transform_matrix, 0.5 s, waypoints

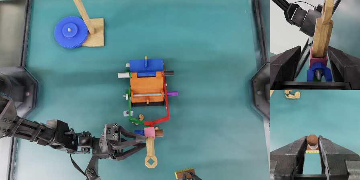R -245 -119 126, 69 16 -71, 23 -97 0, 14. L -154 5 107, 2 -100 0, -43 -1 -90, 35. Camera -156 -7 792, 22 4 -97, 0 -100 -5
right matrix: 0.690 0.230 0.687 -0.245 0.163 -0.973 0.162 -0.119 0.706 0.000 -0.709 0.126; gripper: 0.014
left matrix: -0.902 -0.430 0.017 -0.154 -0.015 -0.008 -1.000 0.005 0.431 -0.903 0.001 0.107; gripper: 0.035

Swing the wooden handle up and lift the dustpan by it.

right gripper: 0.000
left matrix: -0.909 -0.416 0.014 -0.156 -0.015 -0.002 -1.000 -0.014 0.416 -0.909 -0.004 0.102; gripper: 0.034
